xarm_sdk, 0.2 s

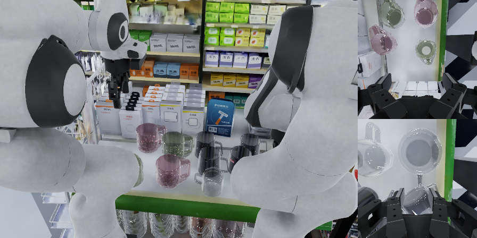R 311 -277 135, 1 1 -100, -100 6 -1, 41. L 336 233 328, 2 1 -100, -100 1 -2, 85. Camera -472 -45 838, 81 10 -58, 12 -99 0
right.set_servo_cartesian([311.3, -276.9, 134.5, -179.4, 0.5, -93.4])
right.set_gripper_position(406)
left.set_servo_cartesian([336.2, 233.5, 328.0, -178.6, 0.7, -90.8])
left.set_gripper_position(850)

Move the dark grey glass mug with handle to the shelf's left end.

right.set_servo_cartesian([306.9, -282.1, 124.2, -180.0, 0.2, -92.5])
right.set_gripper_position(407)
